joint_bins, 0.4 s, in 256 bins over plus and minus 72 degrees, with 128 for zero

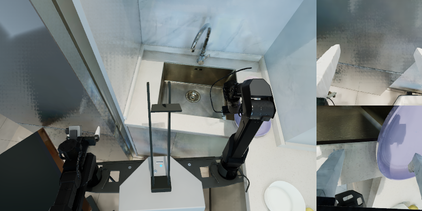R joints -8 84 -46 31 -18 -2, 219 -424 42, -6 -37 -93, -8 -93 37, 93. L joints 3 1 -1 -1 -2 1, 145 335 140, 93 3 -36, 1 -100 -5, 101. Camera -176 23 904, 49 -3 -87, -5 -100 1

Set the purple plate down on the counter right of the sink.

139 121 102 165 124 139 255 128 128 128 128 128 128 255
